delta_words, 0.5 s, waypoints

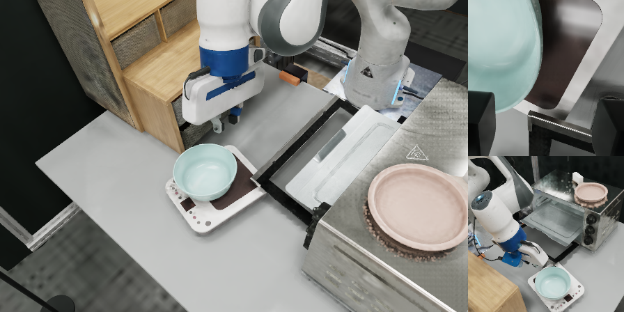R -61 573 528, -6 94 -34, 61 30 73, 31. Camera 715, -6 79 61, 100 8 0

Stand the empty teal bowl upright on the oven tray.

R left 5 near 1 tipaway 0 open 1
